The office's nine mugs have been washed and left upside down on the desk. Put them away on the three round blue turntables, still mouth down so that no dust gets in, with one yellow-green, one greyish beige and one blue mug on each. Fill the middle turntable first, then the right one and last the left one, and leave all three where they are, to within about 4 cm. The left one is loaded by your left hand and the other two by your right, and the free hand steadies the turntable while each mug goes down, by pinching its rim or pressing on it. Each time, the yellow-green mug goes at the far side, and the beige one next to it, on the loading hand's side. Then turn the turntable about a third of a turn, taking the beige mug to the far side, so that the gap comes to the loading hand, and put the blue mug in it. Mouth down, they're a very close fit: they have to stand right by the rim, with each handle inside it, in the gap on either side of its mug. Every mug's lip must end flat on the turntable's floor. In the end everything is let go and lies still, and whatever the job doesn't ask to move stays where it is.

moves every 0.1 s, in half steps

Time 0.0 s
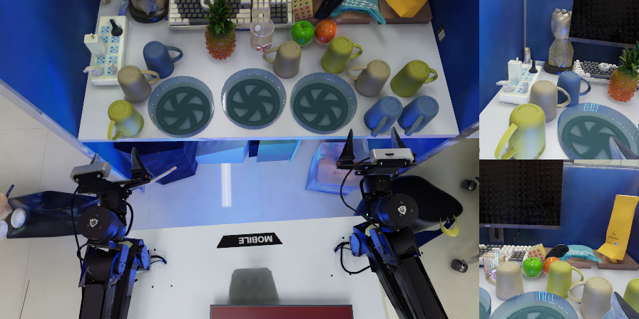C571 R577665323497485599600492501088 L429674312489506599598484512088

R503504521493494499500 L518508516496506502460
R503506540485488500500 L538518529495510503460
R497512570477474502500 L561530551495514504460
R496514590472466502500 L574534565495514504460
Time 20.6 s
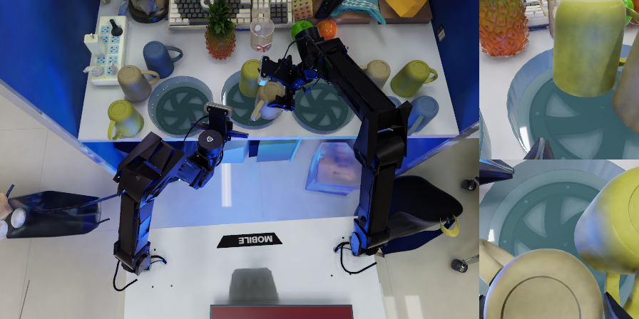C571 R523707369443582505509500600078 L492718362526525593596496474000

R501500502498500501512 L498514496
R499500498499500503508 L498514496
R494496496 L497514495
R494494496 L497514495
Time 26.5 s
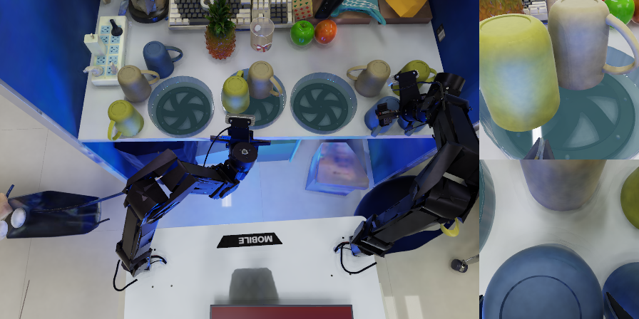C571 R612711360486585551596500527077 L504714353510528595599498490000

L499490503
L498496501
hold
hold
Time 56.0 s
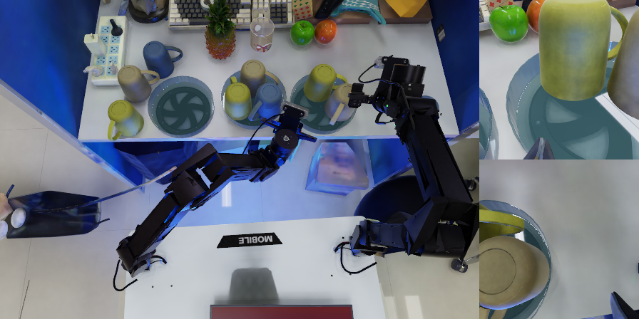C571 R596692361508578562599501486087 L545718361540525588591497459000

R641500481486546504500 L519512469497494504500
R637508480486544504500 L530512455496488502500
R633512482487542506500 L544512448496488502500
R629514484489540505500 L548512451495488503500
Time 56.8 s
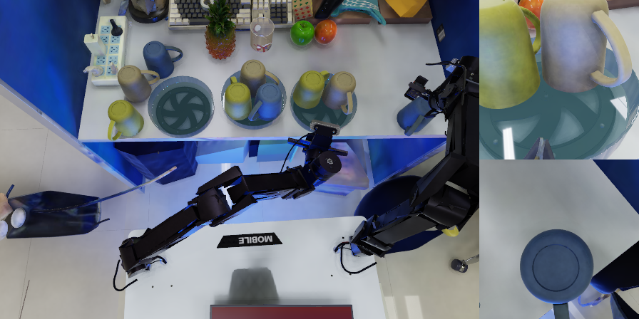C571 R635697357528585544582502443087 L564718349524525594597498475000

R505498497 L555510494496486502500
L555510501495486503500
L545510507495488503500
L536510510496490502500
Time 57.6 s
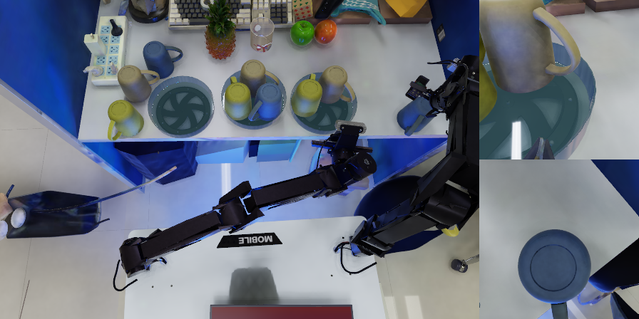C571 R635697357528586543582502442087 L577718350514527595599499486000

L499510503
L499510503
L499510503
L499510503
L499510503
L499508503
R505516502501500497500 L499474503
R510532507 L499442503
R514546511500498496500 L499436503
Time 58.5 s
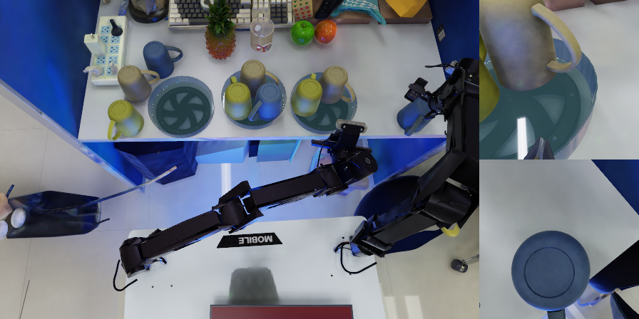C571 R636701357529586543581501442087 L576718349513531594599505484000

R513548514 L503432505503500492500
R512546516 L488432497506500484500
R513546518 L472436487506504484500
R509534514 L445434486508512479500
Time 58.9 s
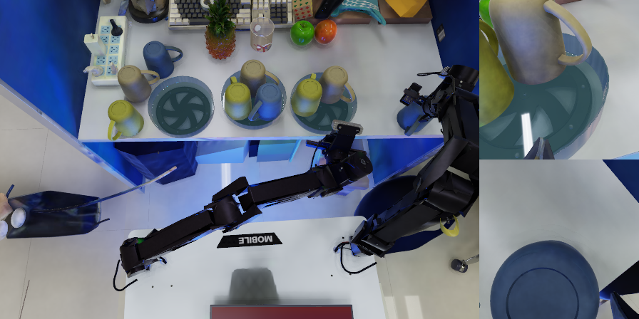C571 R638710360529586542582500443087 L570717346516534593598508481000

R507522510 L426434488509518476500
R505508506 L417436517511520475500
R502504504 L416440542510522478500
R500498500502500499478 L426454568510520480500
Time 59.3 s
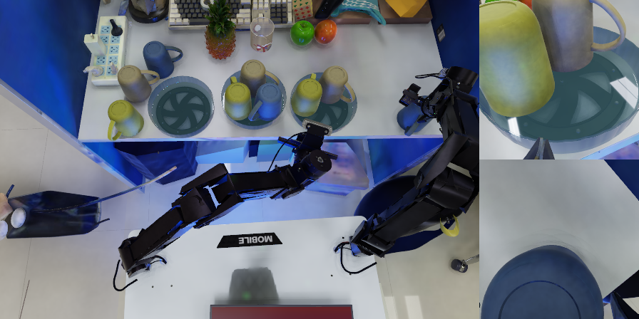C571 R639712361530585543582500443083 L552716348530534589594504467000

R497496499502500499478 L441462576510520480500
R499496498500500500488 L468466568509518482500
R499496498500500500489 L489464556510514484500
R497496499500500500489 L506456532510508484500
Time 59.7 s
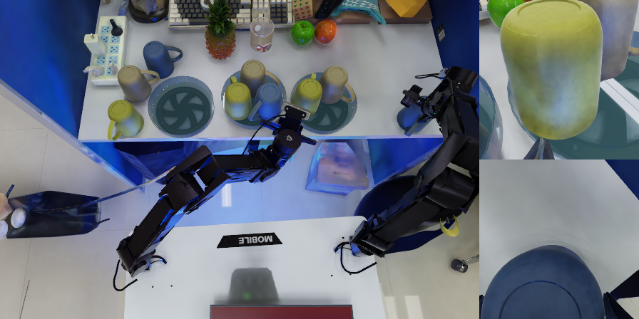C571 R639712361530585543582500443077 L544718359539533586591500458000

L508460516509502487500
L511458508510500489500
L509456509510500489500
L509456509509500487500
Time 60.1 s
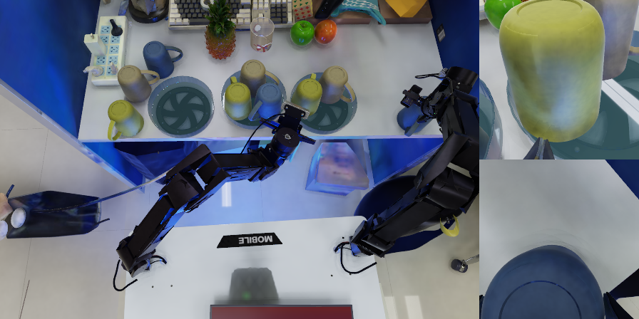C571 R639712360530585543582500443077 L544718359541532585590500457000

L507456510509498487500
L506464508507498490500
L503474505504498494500
L500484504
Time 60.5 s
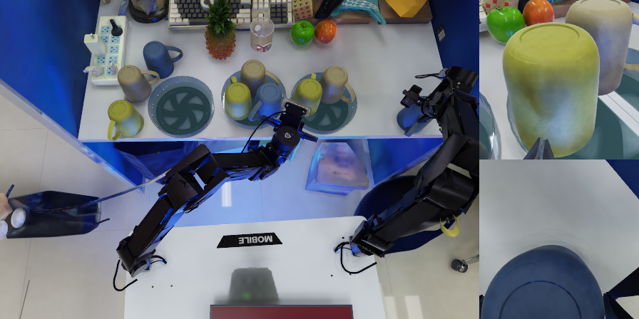C571 R638712360530585543582500443077 L545714360542528586590498457000

L499490503
L498494501
L498496501
hold
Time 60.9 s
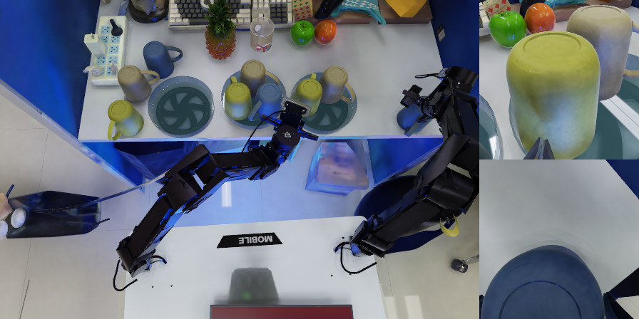C571 R638711360530585543582500443077 L545713360541528587590498458000

hold
hold
R497478499 L498514501
R494454501 L499524503
R462430504 L499536503
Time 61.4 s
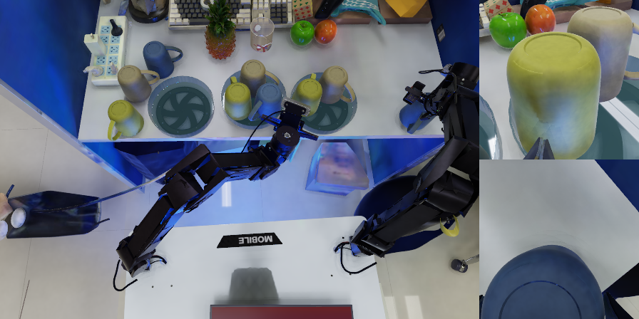C571 R638705361531585544582500443077 L545714361541527587591497458000

R432422505 L498546501
R400428507 L498540501
R392434504497506504490 L500538500
R386444502496508502490 L505528491501498502500
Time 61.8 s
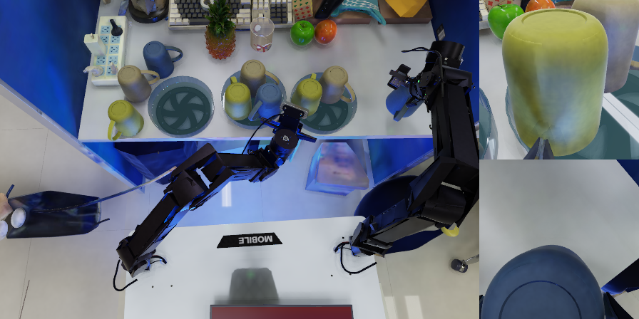C571 R619690364530584545583500444077 L545718361541525588591496459000

R384448503496508502490 L509526482497496504500
R385454505496508502490 L518528467496494506500
R385458505496508502490 L525528460494494507500
R390470505496508500490 L530528460494492507500
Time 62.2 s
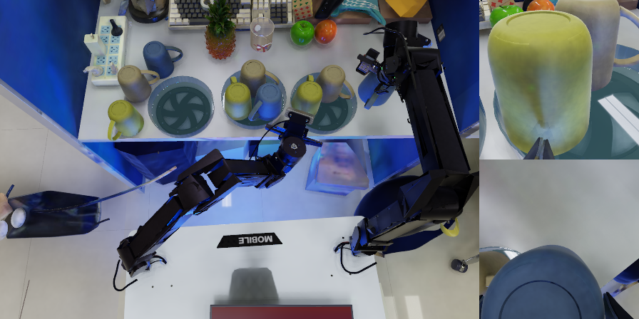C571 R594679367530584545582501443077 L549718356536524590593496463000

R392482506493510499490 L531528463494492507500
R427502503495510498490 L531528468494490507500
R455518499495508498490 L533528471494490507500
R488516497496508497490 L535528475494492507500
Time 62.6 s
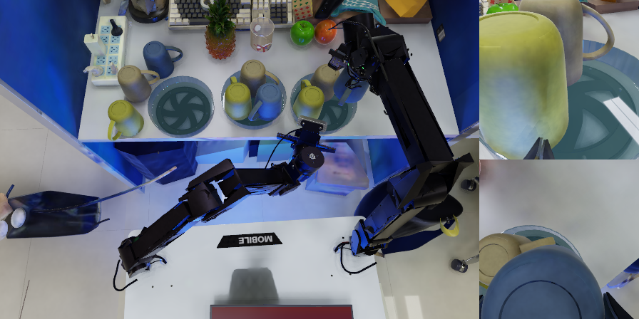C571 R579679368530585543581501441077 L556718351530524592595496470000

R502508499498506496490 L536528477494492507500
R506504499 L524528485494494507500
R506504499 L512528488495496509500
R505506497 L502528495495498509500
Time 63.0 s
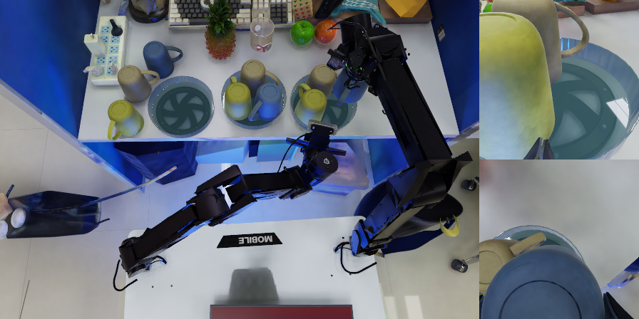C571 R579679368531585543580501440077 L561718349526525593596496474000

R505506497 L498528496495500509500
R504504498 L496528497497502508500
R504504498 L496528497496502506500
L496526497496502506500
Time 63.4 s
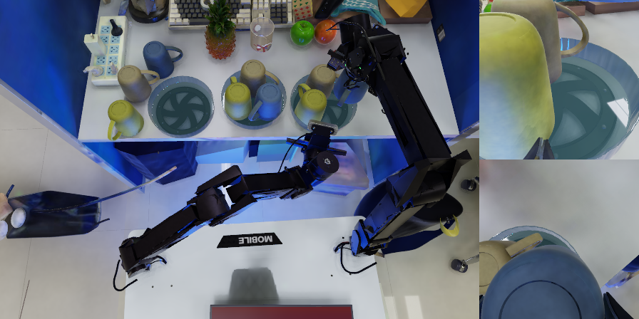C571 R580679368532585542580499440077 L561718349526525593597496474000

L496528497497502508500
L496526497497502508500
L496524497494502507500
L496524497494502507500
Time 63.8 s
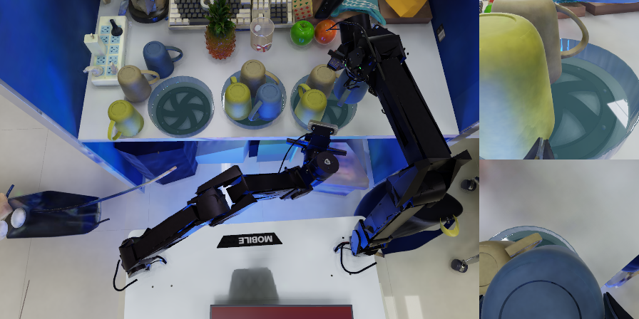C571 R580680368533585542580499440077 L561718349526524593597495474000

L496524495495502509500
R497518499499504503490 L496524495495502509500
R495536498499510503490 L496524495495502509500
R493554499499512503490 L496524497495502509500
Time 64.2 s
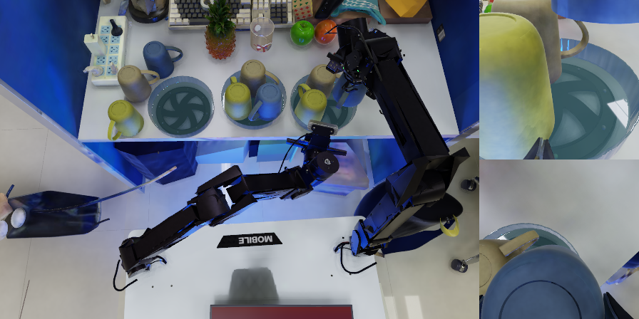C571 R580684367534585540578499437077 L561718349526524593597495474000

R494562501502510504490 L496524497495502509500
R497560504504506503490 L496524497495502509500
R498554505 L496524495497502508500
R497542508 L496524495496502506500
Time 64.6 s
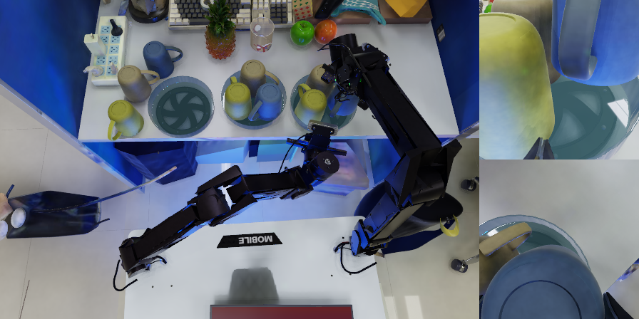C571 R579695367534586538575499434077 L561718349526524594597495475000

R496536506 L496524497496502506500
R498530505 L496524497495502509500
R500526504 L496522497495502509500
R502524504 L496524495494502507500
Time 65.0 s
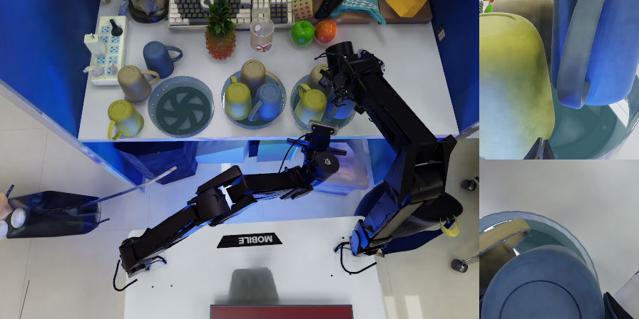C571 R579701367534585539575500434077 L561718349526524594597496475000

R503526501 L496524495496502506500
R503526501 L496522495496502506500
R503526501 L496522497496502506500
R504522503 L498522496495502509500
